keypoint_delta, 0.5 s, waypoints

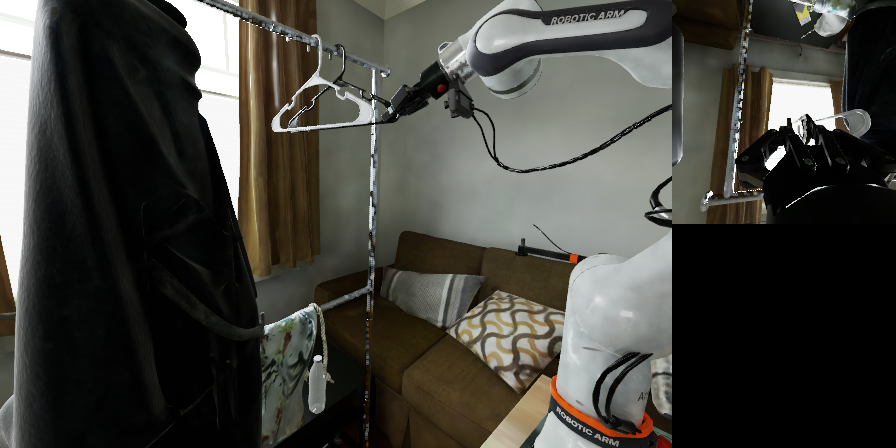R 143 -153 782, -69 48 54, -61 1 -79, 31. Camera 833, 0 17 99, 100 0 0

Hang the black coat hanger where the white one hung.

R497500496479497476517496525
